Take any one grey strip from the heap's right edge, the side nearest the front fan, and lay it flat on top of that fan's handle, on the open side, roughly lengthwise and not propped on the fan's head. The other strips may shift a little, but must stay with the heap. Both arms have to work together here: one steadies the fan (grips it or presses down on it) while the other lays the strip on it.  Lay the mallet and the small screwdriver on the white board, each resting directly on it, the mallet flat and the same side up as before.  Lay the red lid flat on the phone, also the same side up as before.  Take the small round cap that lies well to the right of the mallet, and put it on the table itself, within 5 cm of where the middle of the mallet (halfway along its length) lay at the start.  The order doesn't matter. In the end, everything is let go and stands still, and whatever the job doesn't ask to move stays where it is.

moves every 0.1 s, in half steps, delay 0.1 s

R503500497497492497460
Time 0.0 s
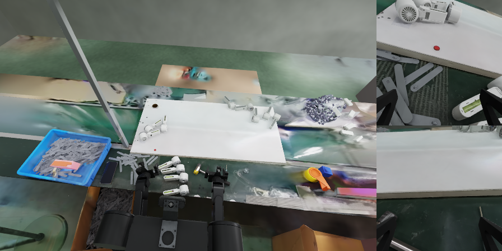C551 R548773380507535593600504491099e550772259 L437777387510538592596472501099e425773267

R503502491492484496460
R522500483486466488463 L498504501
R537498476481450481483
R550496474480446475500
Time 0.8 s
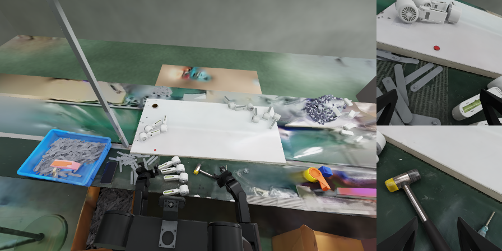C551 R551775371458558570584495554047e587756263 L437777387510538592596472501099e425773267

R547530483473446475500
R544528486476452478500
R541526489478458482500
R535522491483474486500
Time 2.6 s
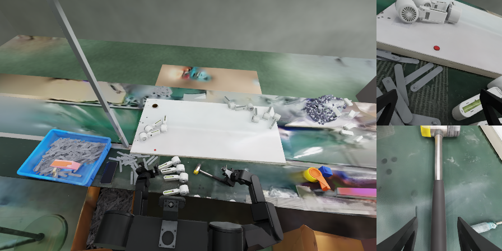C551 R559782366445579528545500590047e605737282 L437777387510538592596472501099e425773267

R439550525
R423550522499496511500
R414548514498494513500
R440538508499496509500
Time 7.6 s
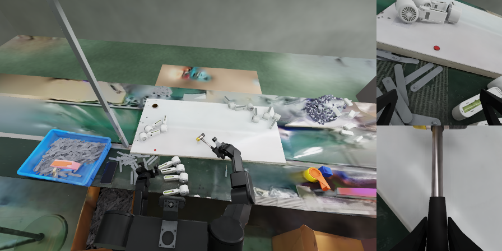C551 R549779421461579548574496567024e582735323 L437777387510538592596472501099e425773267

R438544555491502505490
R440552537490498503490
R445552519490496503490
R444548507490496503490
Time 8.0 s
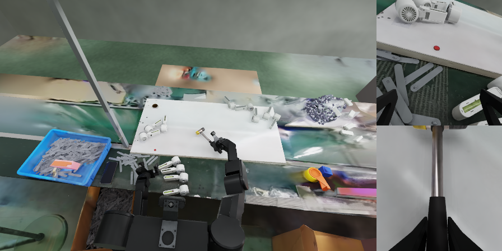C551 R548784434463578551578497562024e573725337 L437777387510538592596472501099e425773267

R445534498492494502490
R444520495494494502490
R445510498496492501490
R441508500499492503490e472500511
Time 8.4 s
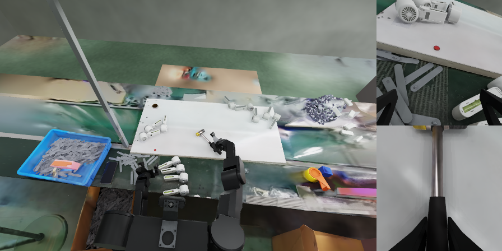C551 R548788434463579549579499561024e569720342 L437777387510538592596472501099e425773267

R443506499496492501490
R441506498499490503490
R449506499499494503490
R466506498
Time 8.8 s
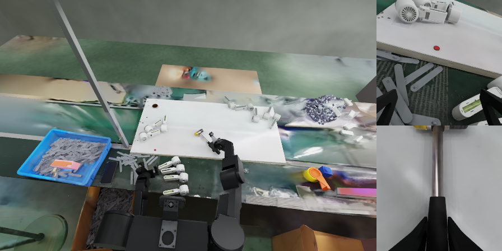C551 R544788435462579548578499563024e568719342 L437777387510538592596472501099e425773267

R489506497
R499506496
R499506498
R501506497500500500521
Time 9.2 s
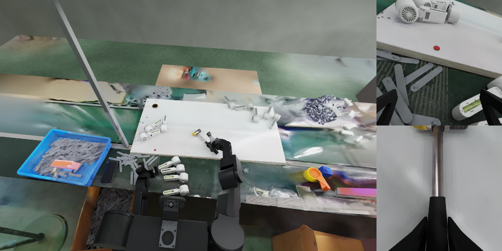C551 R541788435461579547577500564024e566719343 L437777387510538592596472501099e425773267

R499504498500500500521
R501504496497500499516
R501504496
hold
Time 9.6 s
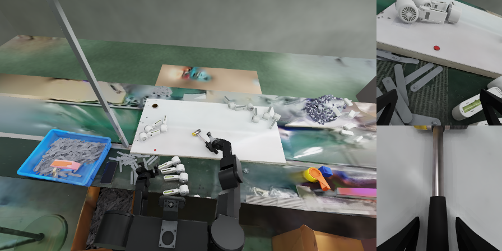C551 R541788435461579547577500564043e566720343 L437777387510538592596472501099e425773267

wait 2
R505484496
R508468491
R527442485504502501492
R549422476506504500492
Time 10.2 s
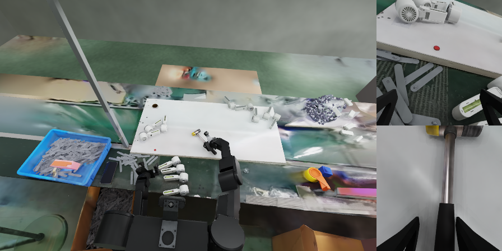C551 R534785433460580544575502566042e567725340 L437777387510538592596472501099e425773267

R589440449503522495495
R606468423498542492500
R599492387493546492500
R593490375491548490500
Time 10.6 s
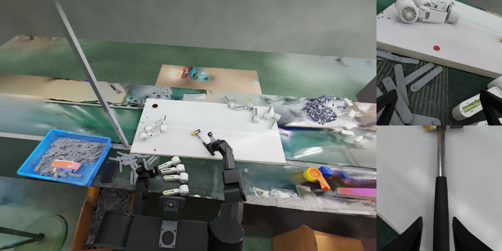C551 R542778421468583545586505551036e574740323 L437777387510538592596472501099e425773267

R595474380495550491500
R596474380495552489500
R598490377491552486500
R593502376490550488500
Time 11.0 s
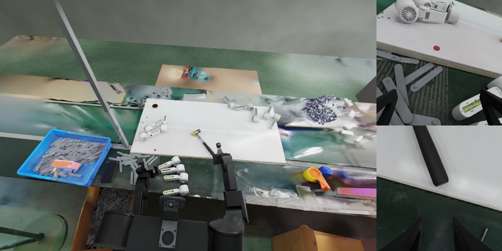C551 R553779396487589544599507515036e576756300 L437777387510538592596472501099e425773267

R584518392490544488500e536508409
R576530409490540488500e537498425
R567526439489526487500
R547522462493514490500
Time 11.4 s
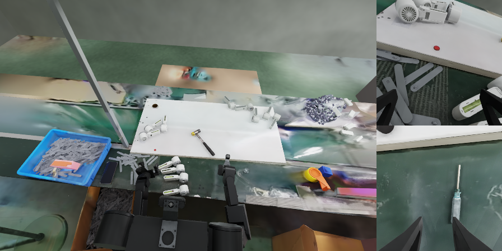C551 R563784377502592539599505484036e577761285 L437777387510538592596472501099e425773267

R541508483497508490500
R534500489498504492500e529486491
R531498490498502492500e527484494
R535496491499500490500
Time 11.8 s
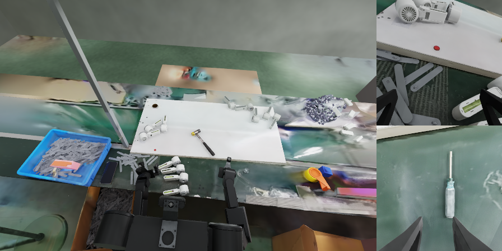C551 R565787374504593537598504479036e577761282 L437777387510538592596472501099e425773267

R539494492500502492500
R539496492497502490500
R527498494498502494500
R514500498
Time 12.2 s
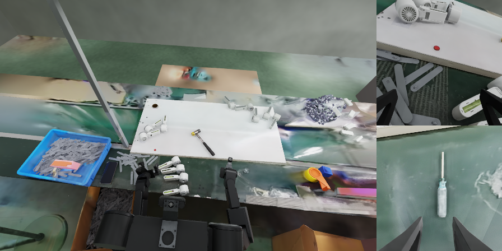C551 R568786374507593537598501479036e579760281 L437777387510538592596472501099e425773267

R508500498
R508502498
R504502499
hold
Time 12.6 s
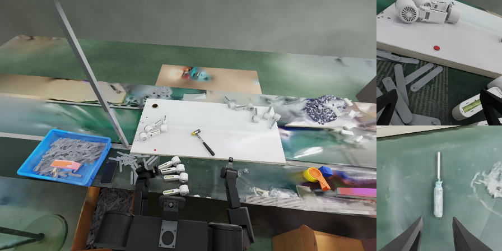C551 R569786373508593537598500479036e580760281 L437777387510538592596472501099e425773267

hold
R502512508
R503524516
R505542522
R500552525e502494520
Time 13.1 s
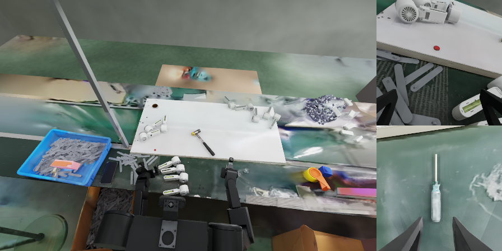C551 R570789375509592538598500478036e580759281 L437777387510538592596472501099e425773267

R494542521e504494520
R498530513
R505512509
R502506506
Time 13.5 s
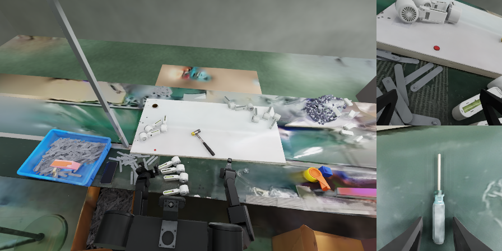C551 R570796377508593537598500479036e580759283 L437777387510538592596472501099e425773267

R501506504
R501506504
R501506504
R501506504
R501506504497500499470
R501506504497500499470
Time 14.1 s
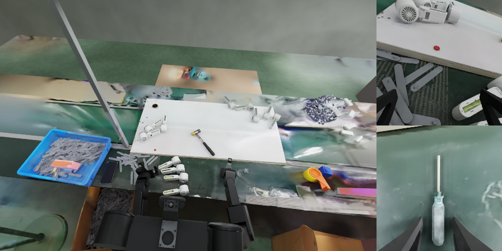C551 R570796378508592537598500478029e580759284 L437777387510538592596472501099e425773267

R499506503498500501485
R498506501500500500495
R498506501500500500494
R498504501498500501494
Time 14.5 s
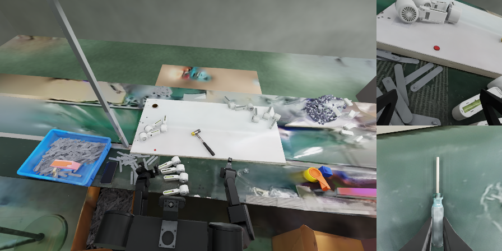C551 R570796378508592537598500478012e580759284 L437777387510538592596472501099e425773267

R497488499
R497472497
R496440495
R499410496e536474508
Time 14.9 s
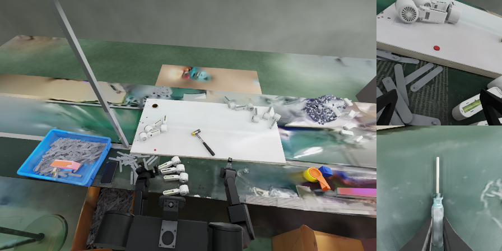C551 R570795377507594533598500478012e581758285 L437777387510538592596472501099e425773267

R499414504510498497490e541470510
R499430509511494496490
R491464505506496500490
R493480504
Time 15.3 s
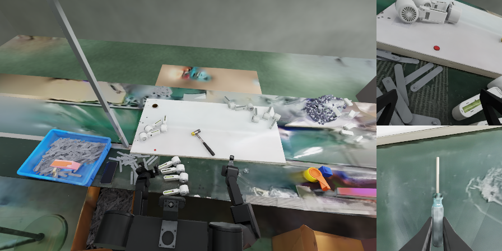C551 R570784376508593535598500478012e586754285 L437777387510538592596472501099e425773267

R497486503
R497486505
R497486505
R497486505
R497486505
R499490503
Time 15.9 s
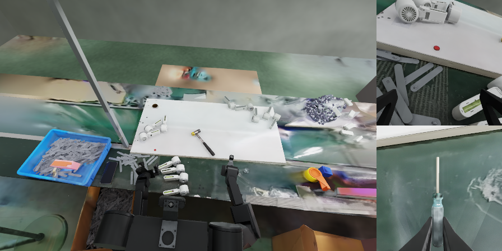C551 R570782376508593536598500478012e586754286 L437777387510538592596472501099e425773267

R500496500
hold
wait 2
R507500517500496500490
R513500534500494500490
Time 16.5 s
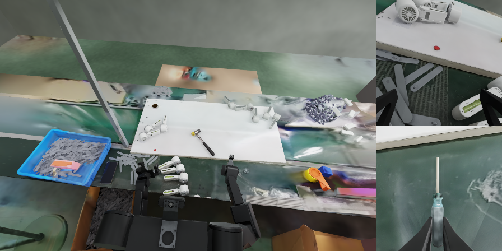C551 R569781377507593537598500480012e587754287 L437777387510538592596472501099e425773267

R532500576499490498490
R545508603496486499490e526444584
R562510619496486499490e523430602
R574512622494484495490
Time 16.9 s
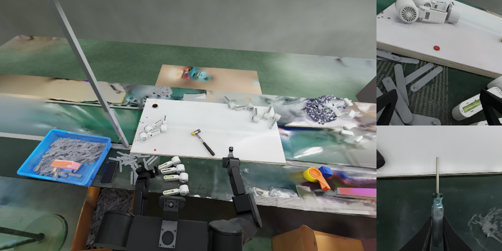C551 R573779394502592540600501492012e589747299 L437777387510538592596472501099e425773267

R561528600492490500490
R548538586490494501490
R518554557490496503490
R502564539491502505490
